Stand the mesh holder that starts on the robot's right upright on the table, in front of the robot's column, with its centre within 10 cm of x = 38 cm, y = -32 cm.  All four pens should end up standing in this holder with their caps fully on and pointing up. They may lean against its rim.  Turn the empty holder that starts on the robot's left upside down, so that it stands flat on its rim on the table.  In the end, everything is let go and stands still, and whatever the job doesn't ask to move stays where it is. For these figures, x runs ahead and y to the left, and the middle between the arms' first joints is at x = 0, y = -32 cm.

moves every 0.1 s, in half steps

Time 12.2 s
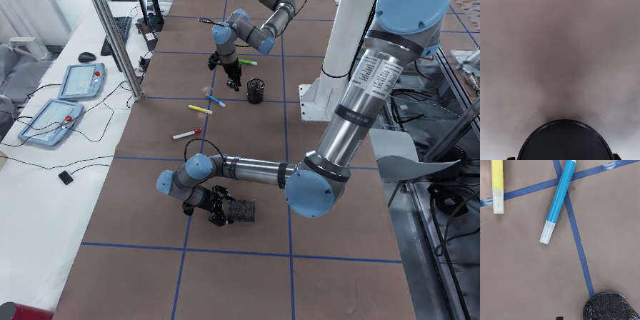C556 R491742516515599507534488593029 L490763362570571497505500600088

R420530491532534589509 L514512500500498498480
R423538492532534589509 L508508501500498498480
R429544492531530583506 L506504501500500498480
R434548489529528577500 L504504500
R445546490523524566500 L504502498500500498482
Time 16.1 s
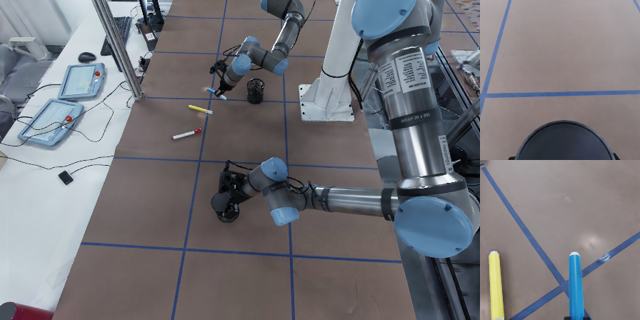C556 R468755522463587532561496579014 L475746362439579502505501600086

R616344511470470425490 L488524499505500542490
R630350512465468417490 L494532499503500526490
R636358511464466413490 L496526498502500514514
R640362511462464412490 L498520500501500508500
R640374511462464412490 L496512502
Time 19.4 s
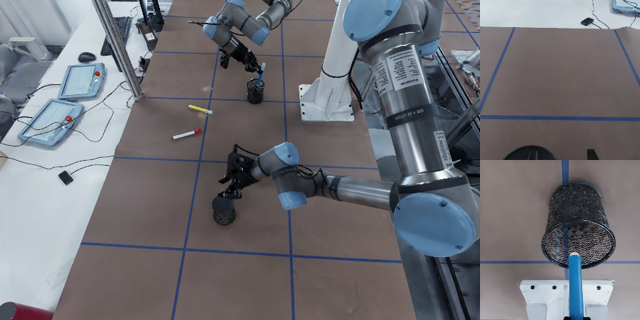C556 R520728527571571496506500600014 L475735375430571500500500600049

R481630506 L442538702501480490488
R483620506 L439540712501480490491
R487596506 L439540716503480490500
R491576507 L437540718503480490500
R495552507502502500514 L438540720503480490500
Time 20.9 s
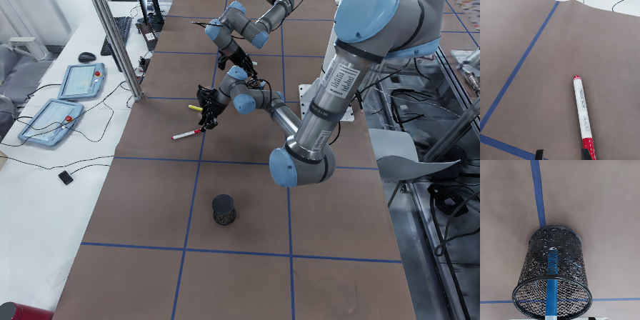C556 R514739537558582497509497600024 L449753464445581482470500595039

R506502664516514589515 L479516583502492496500
R513510670516516593515 L486510556
R513514670516516595515 L494506535
R513520672515516597509 L496504521
R513526672515516597500 L499502510
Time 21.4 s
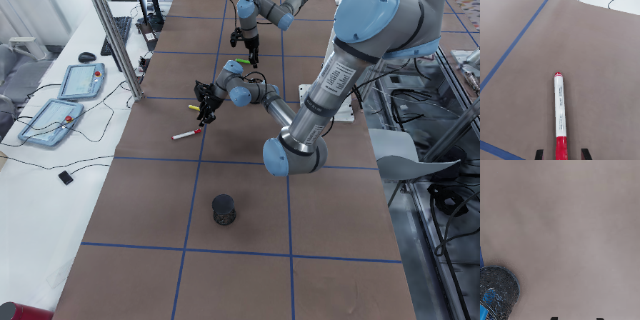C556 R516742562513599504518494598039 L446754472446582481467500594039

R515532669514514595500 L501502506
R514538667514514593500 L500502504
R513540656514514587500 L502502504
R512542644513512579500
R509540622512510569500
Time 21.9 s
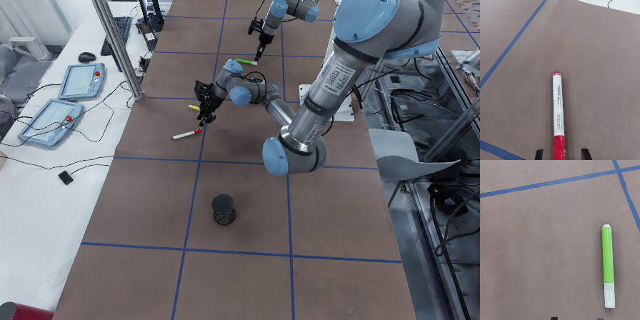C556 R518749587468594512527497596039 L446754472446582481467500594039

R510538606511508559500
R507532582507506546500
R507526564506504536500
R505518544505502524500
R503512528504502514500
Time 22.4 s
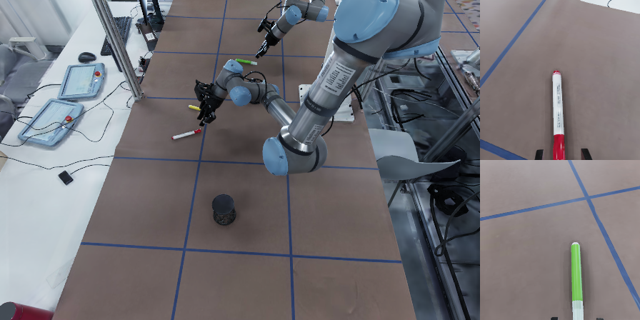C556 R519753598447583517531500595039 L447754472446582481467500594039

R502506516501500508500
R501504510
R501502506
R500502504
hold
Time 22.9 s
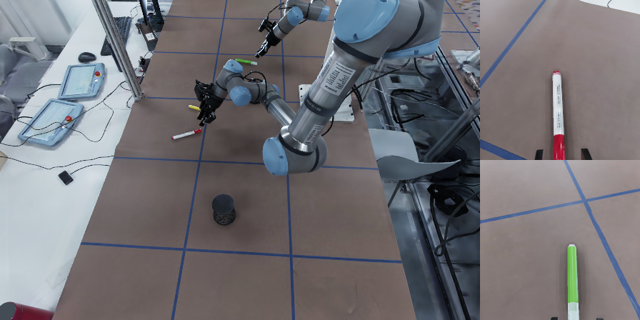C556 R519754600445582517531501595039 L447754472446582481467500594039

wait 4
R484512504 L483512492
R469526509502502498500 L468524485500498500500
R447546516 L447544476500496500500
R432560520 L432558471500494500500
R430568520 L432566471
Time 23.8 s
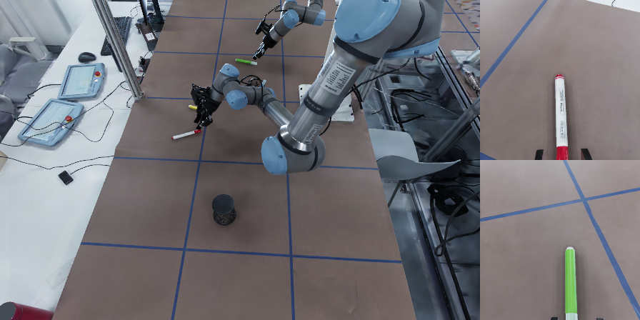C556 R514759602446582518531499595039 L442759470447582480466500594039

R432570520 L435570473
R445560514 L447560480
R457548511 L460550484
R471532507500502500469 L473534491500498500469
R480520504500502500469 L483522496500500500469
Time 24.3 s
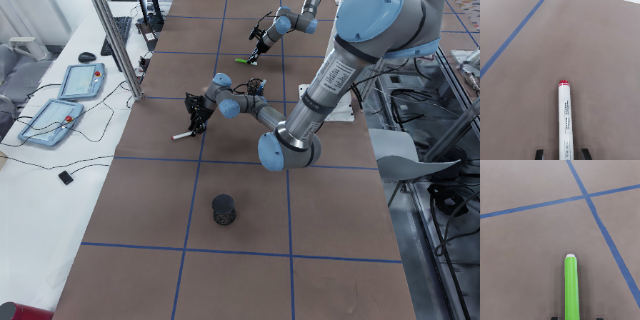C556 R507768604446582519532499595039 L434767467447582479464500593039

R488510501500500500469 L490512499500500500469
R494504499 L494506501
R496500498498500502475 L496502500500500500478
R498500498498500502489 L496500500500500500492
R498498498498500502493 L498476500500500500494
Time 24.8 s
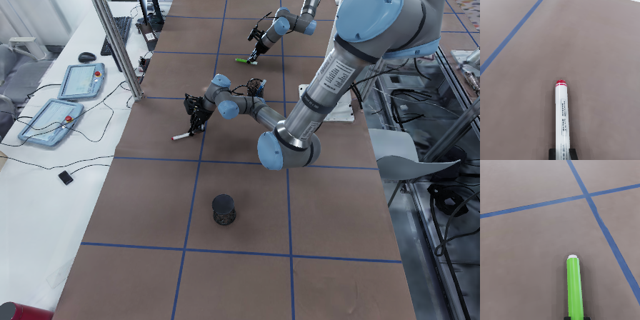C556 R506768604446582518532500595014 L434768466447582479465500593014

R498500498500500500493 L500450502500500500494
R500500500500500500493 L522410516501502490494
L543376527502504482490
L584362551504510465490
L616356570507514451490
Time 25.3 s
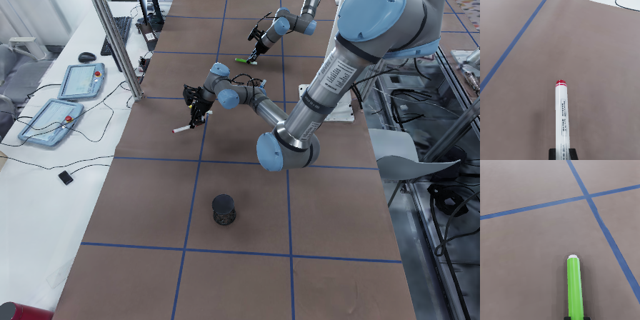C556 R506768604446582518532500595014 L438755470452586481466502594014

L644362587510516441490
L664366601511518432490
L675370610512520428490
L679374613512520426490
L684378617512522424490
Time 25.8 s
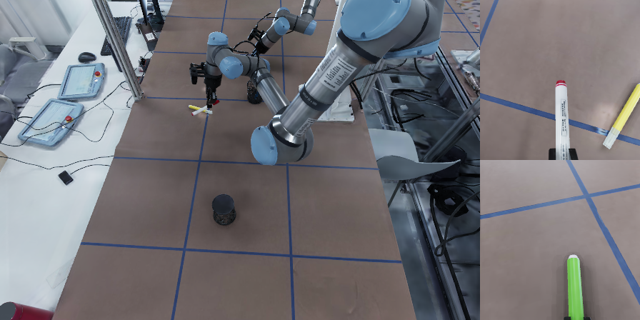C556 R506769604446582518532500595014 L461736485483598488477508597014

L686380618512522422490
L690390620513522420490
L692398622513522418490
L697414625513522418490
L697428625513522418490
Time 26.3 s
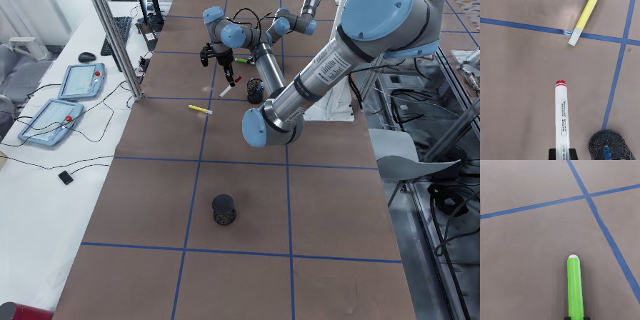C556 R506768604446582518532500595014 L489721502524597494492508599014

L688448620512520422490
L679462613512520426490
L656474600509516435490
L636482586508514443490
L606488567507512455490
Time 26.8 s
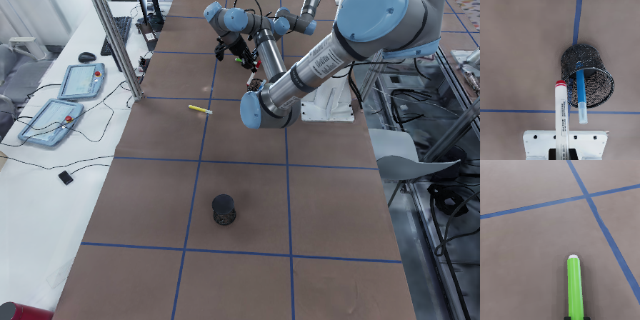C556 R506768604446582518532500595014 L514716518556582495504504600014

L582492551504508467490
L554496534504506477490
L534498520503504488490
L521498512501502492490
L513498507
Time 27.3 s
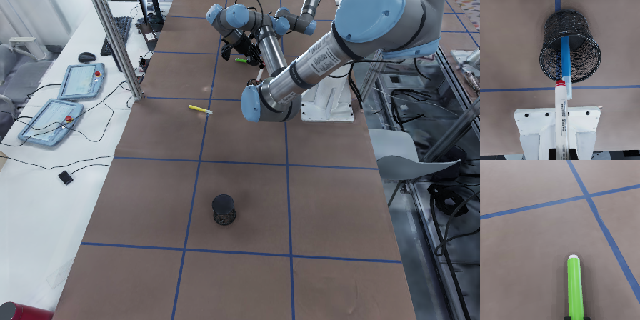C556 R506768604446582518532500595014 L522715523565576494507501600014

L508500503
L506500501
L504500502
hold
hold
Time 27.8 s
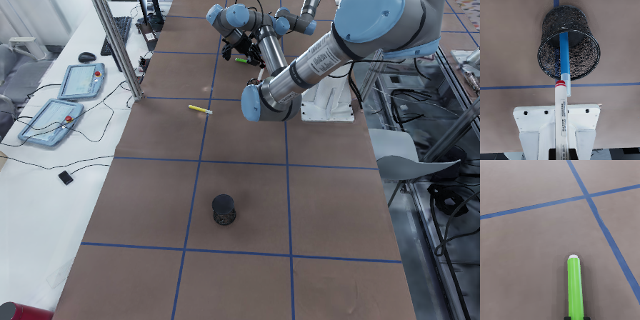C556 R506768604446582518532500595014 L523715524566575494507501600014

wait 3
L494520499
L490542499
L482576500496500502490
L476606499
L470624499494500503490
L468634500494500501490
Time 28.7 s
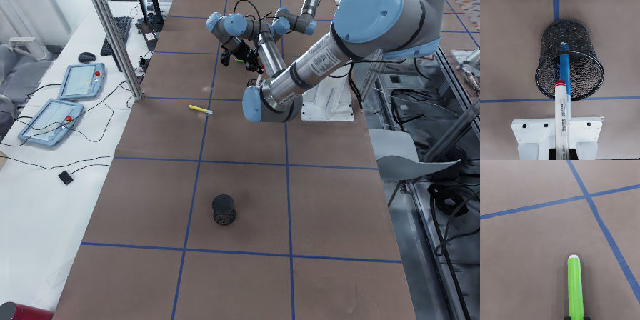C556 R506768604446582518532500595014 L520726524566575493508502600014

L470628497
L473618497494500501490
L480594498
L484572498
L490546501498500500514
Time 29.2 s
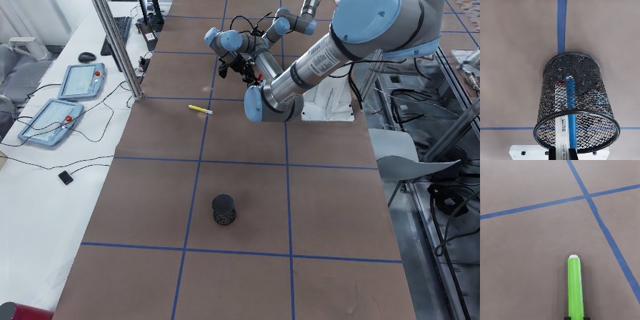C556 R506768604446582518532500595014 L516742524565575491507505600014

L492528501500500500510
L496516500500500500510
L498508500500500500510
L488480501500500500507
L478456502
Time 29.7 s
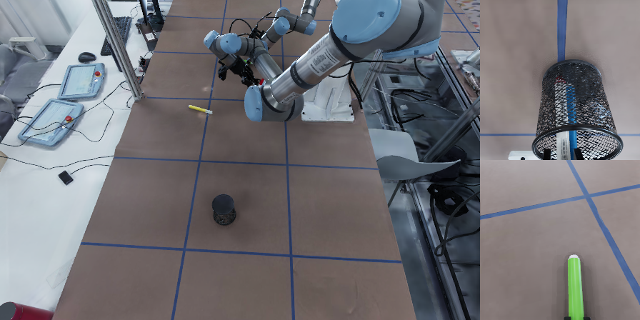C556 R506768604446582518532500595014 L516744524565575491508505600024

L445440490504504518500
L413430479510506535500
L387454464515512559500
L370480450520516576500
L361504441522518588515
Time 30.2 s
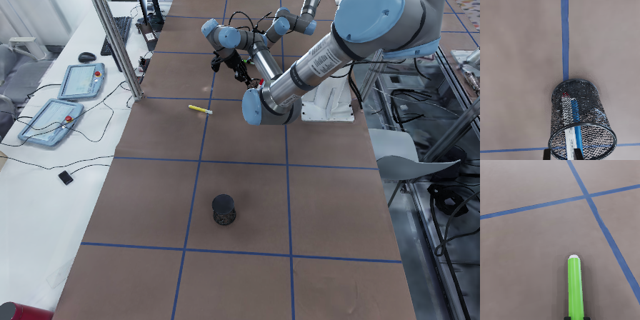C556 R506768604446582518532500595014 L504737521549587493512502599024

L356518437525520596515
L354526436527520600515
L352532436527520602515
L357542439527520600506
L358548439527520600500
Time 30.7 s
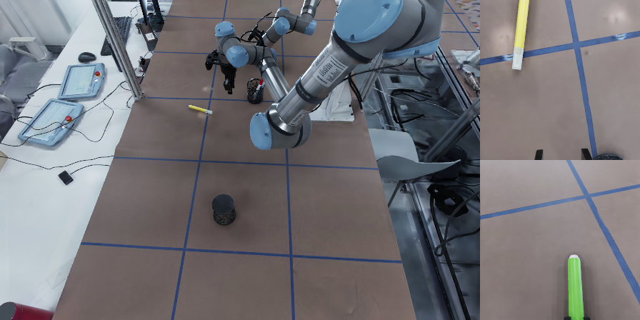C556 R506768604446582518532500595014 L482742511499600502523498597039

L367552442526520594500
L377554445526518588500
L394552451522516576500
L409548456519514566500
L430542463514510551500
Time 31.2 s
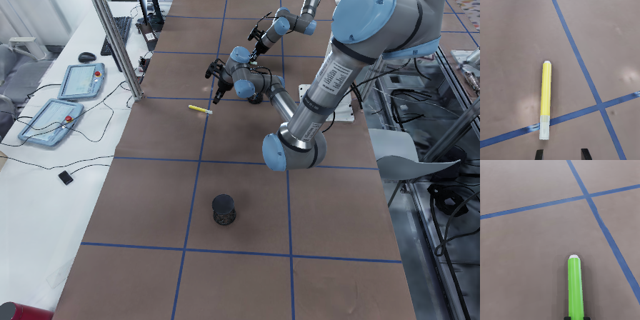C556 R506768604446582518532500595014 L464751504458589517533498594039

L446534470510508539500
L465524478505506526500
L480516484504504516500
L489508489501502508500
L495506492
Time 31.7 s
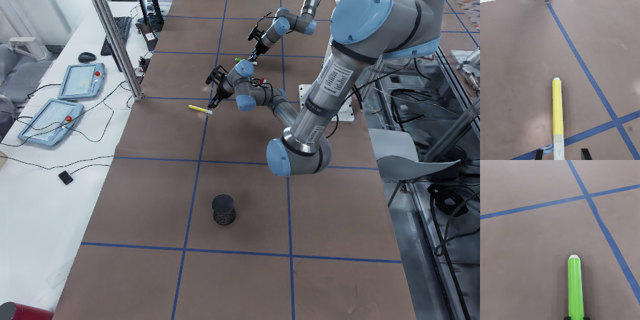C556 R506768604446582518532500595014 L458754502447582521536500593039

L497502494
L500502496
L500502496
hold
hold
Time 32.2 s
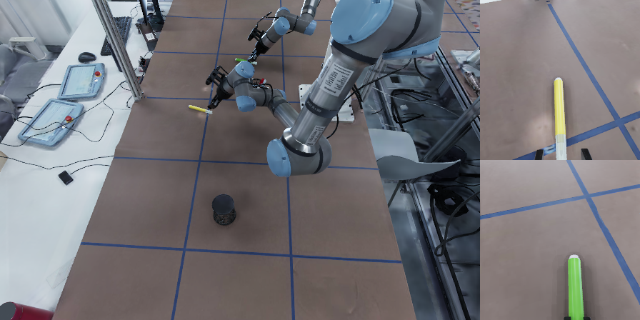C556 R506768604446582518532500595014 L458754501447582521536500593039

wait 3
L485512506500498500500
L469526511
L448544520500494500500
L430556526500492500500
L428564524500494500500
L432566524
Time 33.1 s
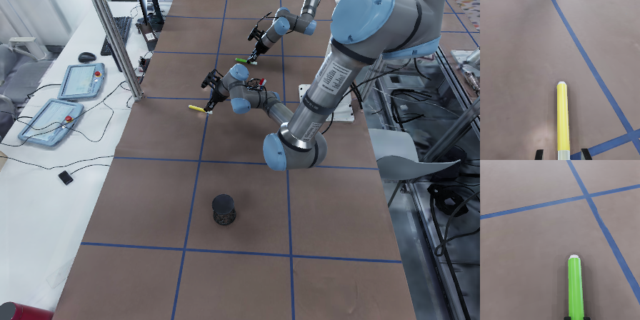C556 R506768604446582518532500595014 L451762503446582519534500594039

L444556518
L457546515
L471530511500498502469
L481518508500498502469
L487508506500498502469
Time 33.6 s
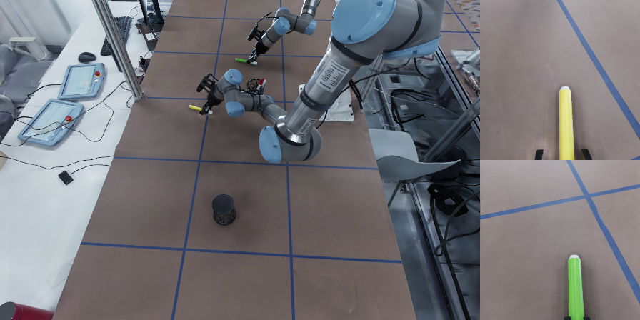C556 R506768604446582518532500595014 L446768505446582518533501594034

L492502505
L494500505502500500478
L496498504502500500492
L498474502502500500493
L500452502500500500493
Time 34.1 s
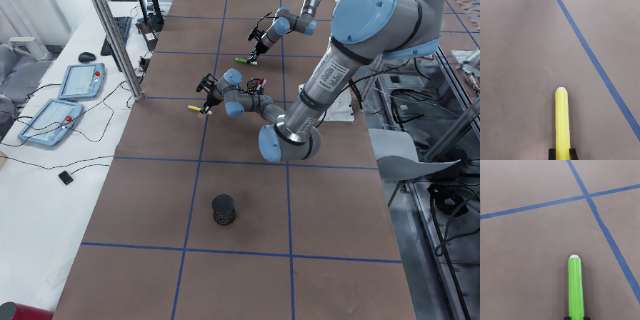C556 R506768604446582518532500595014 L445768506446582519533500594014

L519410506499498490490
L539378510496498480490
L579360522492494463490
L612350532488492447490
L643354541486488431490
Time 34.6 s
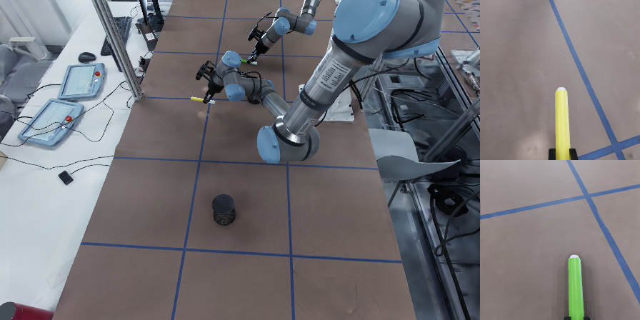C556 R506768604446582518532500595014 L453752508457589515531499595014

L666354550485486421490
L681360553485486415490
L689364556482484411490
L695372557482484409490
L698380561482484405490
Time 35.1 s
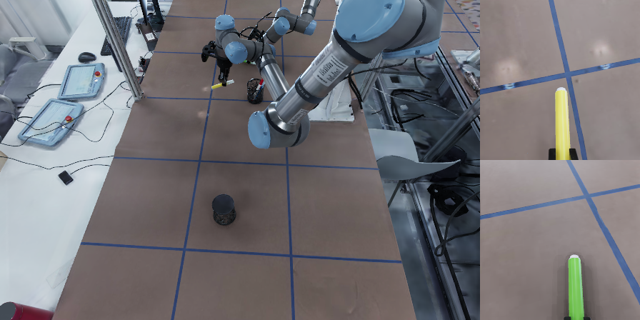C556 R506768604446582518532500595014 L479733517498600505523496597014

L698396563482484405490
L696410563482484405490
L681432559482484413490
L669448556485484419490
L646464550486486431490
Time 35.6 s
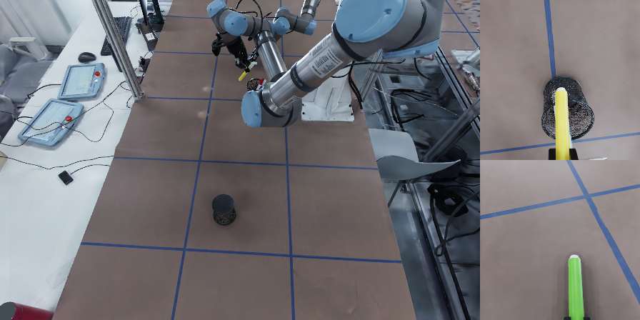C556 R506768604446582518532500595014 L507721525544590497513497599014

L628476544489488439490
L598484533491492453490
L577490526494494464490
L550492517495496476490
L531496511498498486490
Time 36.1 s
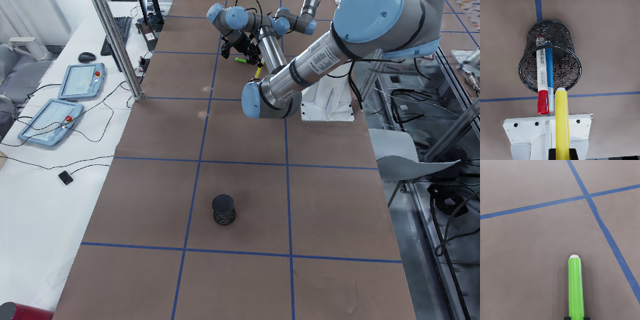C556 R506768604446582518532500595014 L521718530564577496508499600014

L519498506499498492490
L510498503
L506498501
L504498502
L504500502
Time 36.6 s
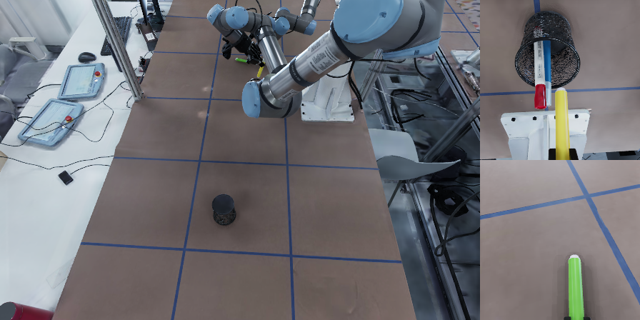C556 R506768604446582518532500595014 L523718531566575496507499600014

hold
hold
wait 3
L494520499
L490540499
L482576500496500500490
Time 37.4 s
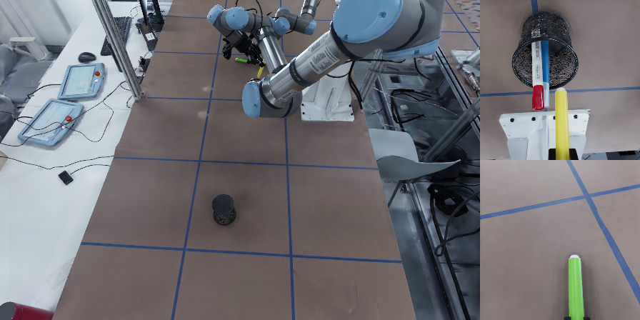C556 R506768604446582518532500595014 L523719531566575496507499600014

L474604499
L470624499494500501490
L468634500494500501490
L470628499
L472616501
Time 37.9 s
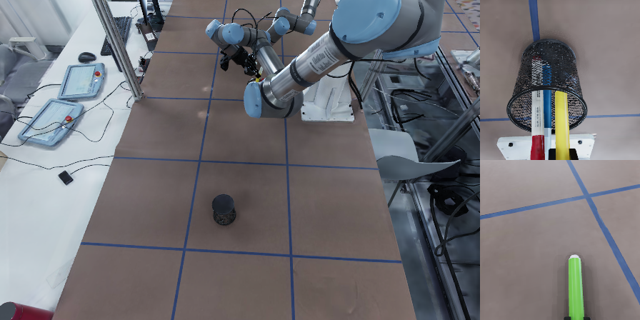C556 R506768604446582518532500595014 L518737531566575494507501600014

L478592502496500500490
L484572502
L490548499498500500514
L494530499498500500509
R500476498 L496516498498500500509
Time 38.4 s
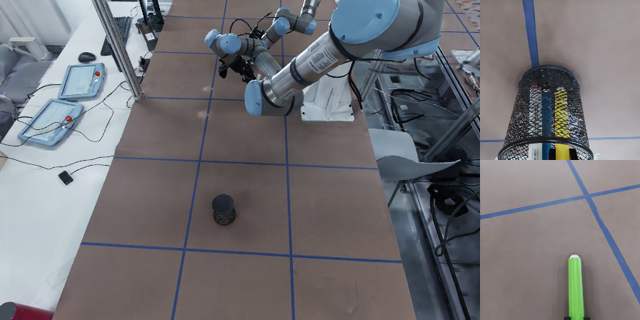C556 R506768604446582518532500595014 L516747531565575494507502600016

R500454498 L498508500498500500509
R504414479499498490490 L488482501500500500507
R506382463496498480490 L480458502
R514362426494494462490 L465432472500500502500
R522350391490492447490 L451410441501500506500
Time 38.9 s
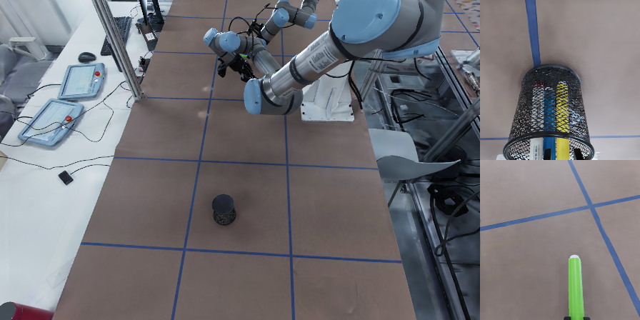C556 R506756600452586517531498595014 L514744531565575493507503600023

R529352360487488433490 L450416389501500512500
R533354339484488423490 L450432340502500516500
R537358325481486418490 L454446306502500520540
R538362317480486414490 L456456285502500520540
R539370309480486410490 L459462275502500522540
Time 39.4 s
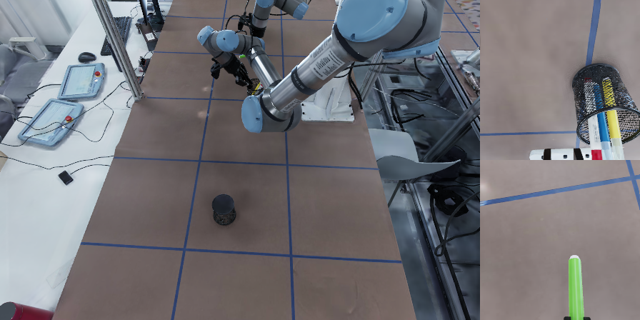C556 R511736576488599508523495597014 L507734509559580494507502600028

R539380307480484408490 L461464271502500522540
R539394305480486408490 L462466269502500522540
R537408305480486408490 L462466267502500522540
R534426317480488414490 L462466267502500522527
R530442330481488422490 L462466267504500522525
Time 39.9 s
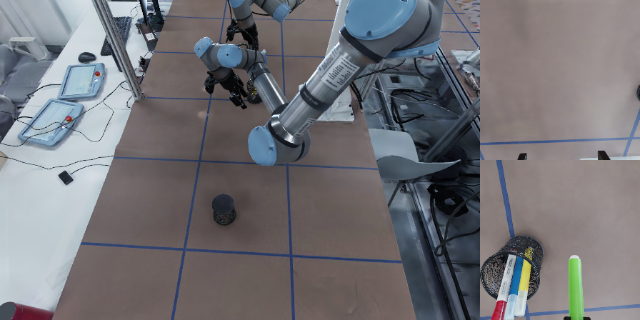C556 R518723548535594500512495599014 L501729475550587495507502600075

R524458352482490432490 L465466270504500522519
R520470373485492441490 L465466274504500522507
R515480400489494455490 L467468290502500522500
R512486424492496467490 L470470304502500520500
R506490449496498478490 L473474332502500518500
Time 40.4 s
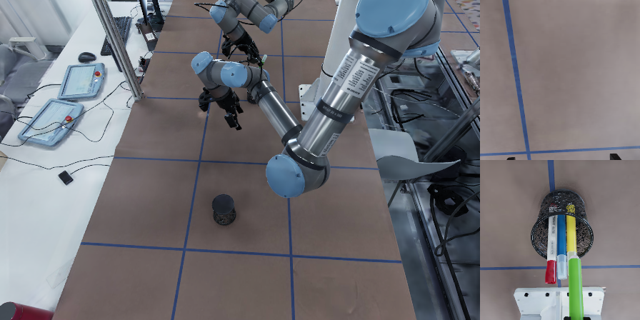C556 R521719531561580497507499600014 L496725443540592497507500600088

R505492469496500486490 L478478354502500514500
R504494481497500492490 L484482387501500512500
R503496490 L486486413501500508500
R501496494 L492490443
R502498496 L494494462
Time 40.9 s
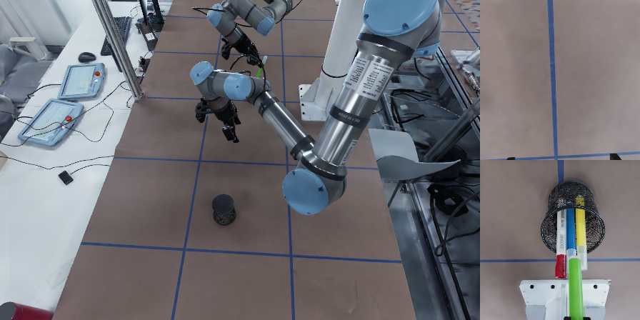C556 R521718528564577496507500600014 L494722427535594497507500600088

L498496478
L499496488
L499498492
L499498494
L500498496
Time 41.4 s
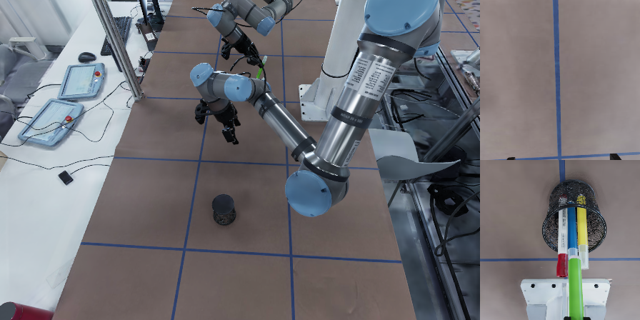C556 R521718528564576495507500600014 L493722425534594497507500600088

hold
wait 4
R494520501
R488542501
R476576503
R468604505
